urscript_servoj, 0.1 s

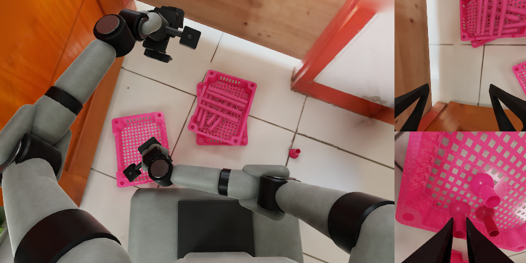R joints -14 -9 -80 -69 -69 41 -72, 309 172 44, 11 -2 -99, 79 61 8, 17. L joints -44 37 -39 -89 -22 3 -67, 580 107 310, 25 -34 -91, -86 34 -37, 89. Camera 121 57 942, 30 -2 -95, -1 -100 1
servoj([-0.2487, -0.1539, -1.4036, -1.2088, -1.2084, 0.7152, -1.2566]) # right
rq_move(206) # right
servoj([-0.7707, 0.6461, -0.6822, -1.5610, -0.3780, 0.0583, -1.1648]) # left
rq_move(4) # left

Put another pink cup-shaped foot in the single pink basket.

servoj([-0.2317, -0.1719, -1.3886, -1.1729, -1.2128, 0.6936, -1.2226]) # right
rq_move(255) # right
rq_move(0) # left
